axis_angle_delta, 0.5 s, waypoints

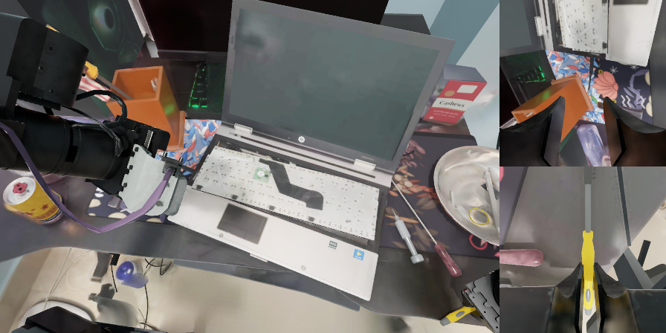R 140 -325 17, 15 -33 -93, -87 -50 4, 10. L 261 192 195, 35 -45 -82, -84 24 -49, 43. Camera 62 4 547, 49 11 -86, 12 -99 -6

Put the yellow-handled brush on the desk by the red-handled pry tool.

right position: 0.7 -0.7 0.2; rotation: -0.54 -0.64 -0.55 3.5; gripper: 2.6
left position: 0.0 0.0 0.0; rotation: 0.38 -0.50 0.78 0.8; gripper: 4.3
